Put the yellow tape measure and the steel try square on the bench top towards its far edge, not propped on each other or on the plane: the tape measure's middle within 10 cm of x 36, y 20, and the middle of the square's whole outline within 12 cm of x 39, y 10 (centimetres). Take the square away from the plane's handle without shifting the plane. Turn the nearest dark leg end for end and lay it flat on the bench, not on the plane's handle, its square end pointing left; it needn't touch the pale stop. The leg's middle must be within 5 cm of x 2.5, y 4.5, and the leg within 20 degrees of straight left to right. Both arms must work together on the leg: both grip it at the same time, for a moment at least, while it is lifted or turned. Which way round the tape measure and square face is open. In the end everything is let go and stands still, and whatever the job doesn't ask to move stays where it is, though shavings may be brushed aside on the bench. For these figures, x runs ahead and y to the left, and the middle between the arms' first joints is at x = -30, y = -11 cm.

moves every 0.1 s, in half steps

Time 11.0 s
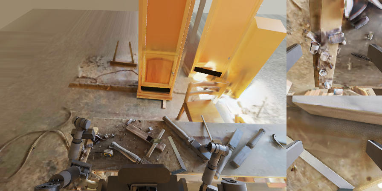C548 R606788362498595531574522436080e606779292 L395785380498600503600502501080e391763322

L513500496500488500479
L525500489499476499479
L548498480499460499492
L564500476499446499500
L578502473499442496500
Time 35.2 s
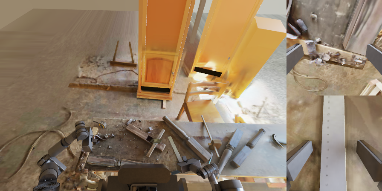C548 R583806350484584552596500528055e636776250 L409777365500600500517500402076e355742326

R497504500
R500500500
R500500500
R500500500
R501498499
hold
R501500499500500500460
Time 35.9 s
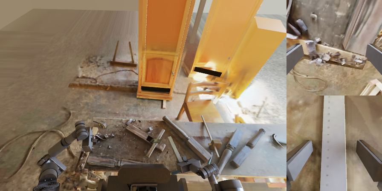C548 R583806350484584553596500528046e635776249 L409777365500600500517500402076e355742326

R500500500500500500460
R500500500500500500464
R500500500500500500471
R500500500500500500471
R500500500500500500471
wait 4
R501486510
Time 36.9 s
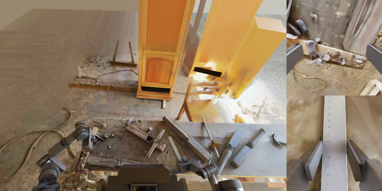C548 R584806350484584552596500528029e635776251 L409777365500600500517500402076e355742326

R503472520
R506454537
R508440548
R507418569
R506402585
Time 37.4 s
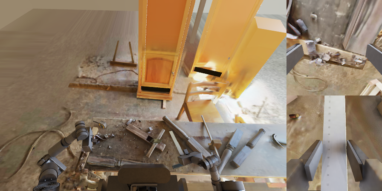C548 R586793360485585550596500528029e632777271 L409777365500600500517500402076e355742326

R491390591
R477388588
R455392585
R439398581
R407430565504492501490
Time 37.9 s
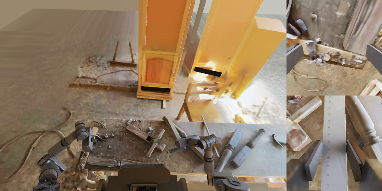C548 R579770378485585551596500528029e620771307 L409777365500600500517500402076e355742326

R383458549504486501490
R371482532501486501490
R367492525501486501490
R366498521500486500490
R367498523500486500490
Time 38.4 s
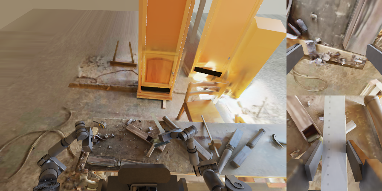C548 R548766387479584550592500538029e600766321 L409777365500600500517500402076e355742326

R367498523500486500490
R368500521500488500490
R367506523501486501490
R367512523500486500490
R373522523499488501490
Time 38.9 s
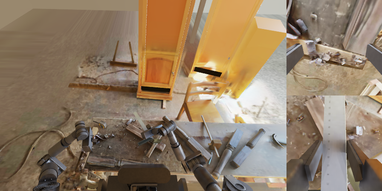C548 R511769395473584548587500549029e579759326 L409777365500600500517500402076e355742326

R373526523499486501490
R377534521499486499490e443466514
R376534523500488500490e445460516
R378534525501488499490
R380536524500488500490
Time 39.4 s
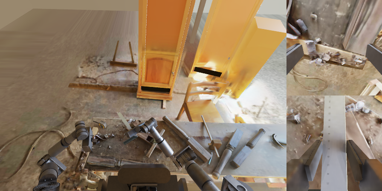C548 R480778402468584544581500558029e564750328 L409777365500600500517500402076e355742326

R388544524500488500490
R395556525499488499490
R439578521499494499490
R490590527
R503580511
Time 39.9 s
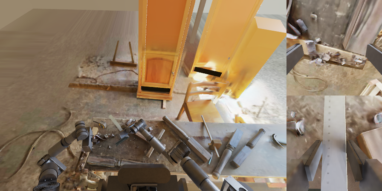C548 R463796408465584542578500563029e555742330 L409777365500600500517500402076e355742326

R504558501
R501542499
R501536499
R501520501
R500506500
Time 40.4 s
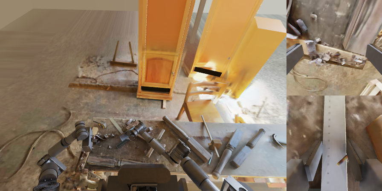C548 R464806408466584542578500563029e556743330 L409777365500600500517500402076e355742326

hold
hold
hold
R500500500500500500515
R500500500500500500515
R500498500500500500510
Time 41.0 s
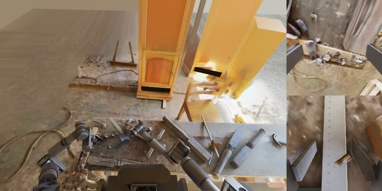C548 R464805408466584542577500563045e556743331 L409777365500600500517500402076e355742326

hold
hold
hold
R506486494
R511470489
R524438479
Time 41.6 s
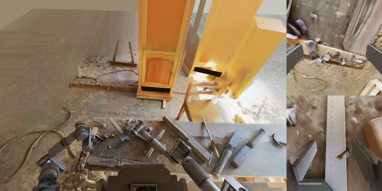C548 R465800406466584542577500563044e558743331 L409777365500600500517500402076e355742326

R533414467
R537406469
R537406469e524512501
R527428476e511510497
R514452480
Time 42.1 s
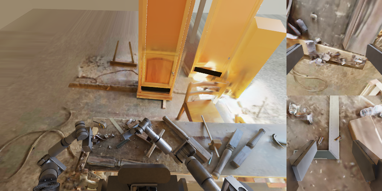C548 R473779398466584542577500563044e565746333 L409777365500600500517500402076e355742326

R508478492
R503494500
hold
hold
hold
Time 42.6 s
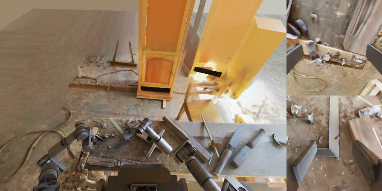C548 R473778397465584542577500563044e566746333 L409777365500600500517500402076e355742326

hold
hold
hold
hold
hold
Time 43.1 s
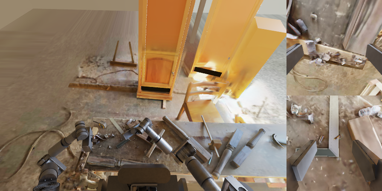C548 R473778397465584542577500563044e566746333 L409777365500600500517500402076e355742326

hold
hold
hold
hold
hold
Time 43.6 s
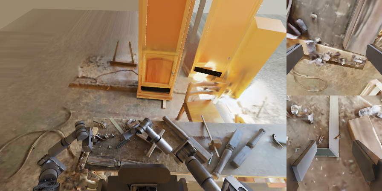C548 R473778397465584542577500563044e566746333 L409777365500600500517500402076e355742326

done
